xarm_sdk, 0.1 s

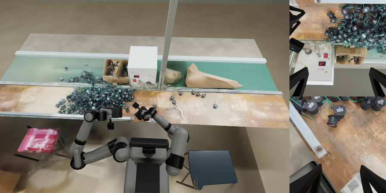R 380 104 114, 39 46 -80, 79 -61 4, 56. L 278 257 347, 56 0 -83, -2 100 -1, 89. Camera -178 6 1326, 51 4 -86, 6 -100 -1
right.set_servo_cartesian([380.4, 103.6, 114.4, 177.4, -36.7, 54.2])
right.set_gripper_position(533)
left.set_servo_cartesian([278.2, 256.6, 346.6, -179.3, 34.2, -178.7])
left.set_gripper_position(841)

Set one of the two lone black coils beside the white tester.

right.set_servo_cartesian([384.6, 117.0, 111.1, 177.7, -38.2, 52.8])
right.set_gripper_position(531)
